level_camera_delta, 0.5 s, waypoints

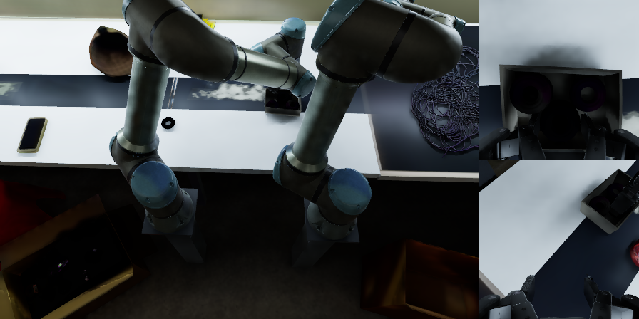R 387 844 804, -27 94 -21, -62 0 79, 63. L 153 938 814, 0 100 0, -99 0 11, 54. Camera 976, -2 87 49, 100 2 0

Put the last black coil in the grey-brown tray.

R500500500 L496473499500500500508
